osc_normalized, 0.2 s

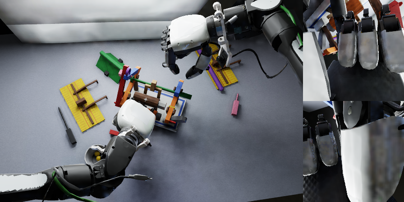R 494 -60 156, -53 21 -82, -34 -94 -2, 17, tips 23 95 79, 27 55 84, 23 74 8, 40 72 -2, 58 70 -13. L 366 91 54, -6 -15 -99, 93 -36 0, 32, tips 34 -100 70, 36 -47 77, 15 -76 6, 30 -74 -6, 46 -72 -18. Camera 166 40 744, 40 -2 -92, -6 -100 0

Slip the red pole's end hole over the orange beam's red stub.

[0.000, 0.000, 0.000, 0.000, 0.000, 0.000, 0.53, 0.000, 0.000, 0.000, 0.000, 0.000, 0.000, 0.000, 0.000, 0.000, 0.000, 0.000, 0.000, 0.000, 0.000, 0.000, 0.000, -0.002, -0.037, -0.002, 0.006, 0.004, 0.41, 0.000, 0.000, 0.000, 0.000, 0.000, 0.000, 0.000, 0.000, 0.000, 0.000, 0.000, 0.000, 0.000, 0.000, 0.000]
